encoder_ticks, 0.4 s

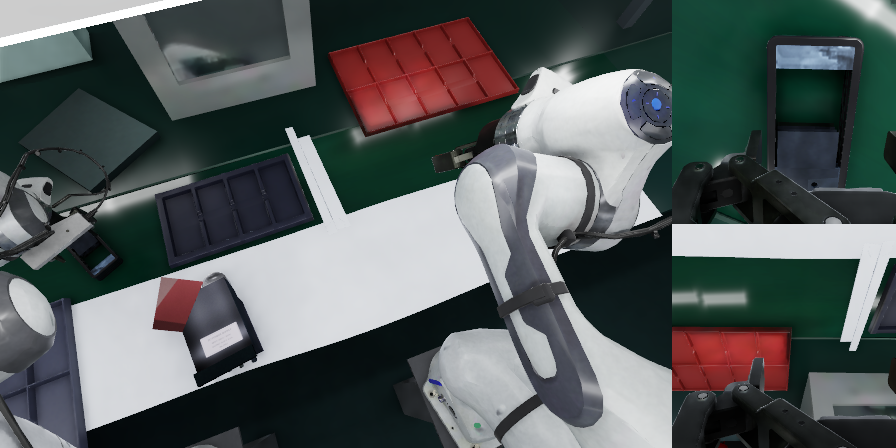R joints -22 -62 7 -160 19 124 -26, 349 -359 393, 48 1 -88, 0 100 1, 88. L joints 6 30 10 -111 -7 140 -11, 600 464 67, 0 0 -100, -48 88 0, 88. Camera 65 -22 957, 38 -14 -91, -34 -94 0
1795,1337,2129,231,2261,3455,1758,88,2114,2384,2157,782,1969,3642,1928,88

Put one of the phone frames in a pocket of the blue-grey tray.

1795,1337,2131,231,2261,3455,1758,88,2117,2437,2153,818,1960,3658,1933,88
